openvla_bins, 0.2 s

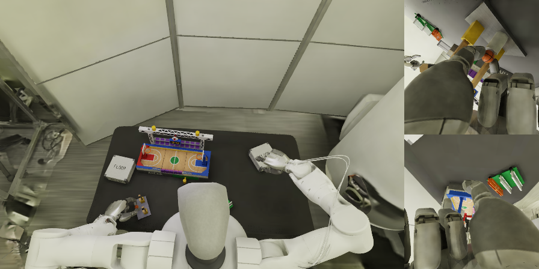R 304 150 1218, -25 20 95, 53 85 -4, 34, tips -51 -69 198, -47 -110 198, -28 -73 99, -8 -77 94, 10 -84 84. L -345 380 1258, 58 21 79, -38 -78 49, 16, tips -47 80 191, -46 105 190, -28 77 99, -7 79 94, 11 85 83. Camera 1320, 2 -54 -84

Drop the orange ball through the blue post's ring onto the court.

128 128 128 128 128 128 95 128 128 128 128 128 128 128 128 128 128 128 128 128 128 128 129 119 113 128 128 128 0 128 128 128 128 128 128 128 128 128 128 128 128 128 128 128
